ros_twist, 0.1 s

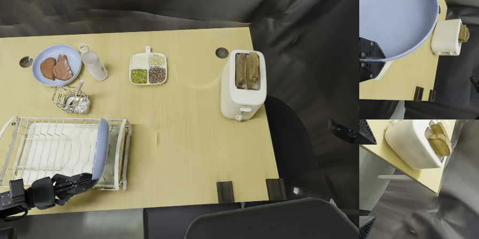R 377 -440 220, 75 30 -58, 39 -92 3, 108. L 216 334 153, 27 -87 -42, -95 -31 5, 5. Camera 154 73 844, 33 -2 -94, -6 -100 0

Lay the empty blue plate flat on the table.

right_twist: {linear: {x: 0.000, y: 0.000, z: 0.000}, angular: {x: 0.00, y: 0.00, z: 0.00}}
right_gripper: {position: 0.108}
left_twist: {linear: {x: 0.006, y: 0.027, z: 0.029}, angular: {x: -0.46, y: 0.04, z: -0.01}}
left_gripper: {position: 0.000}
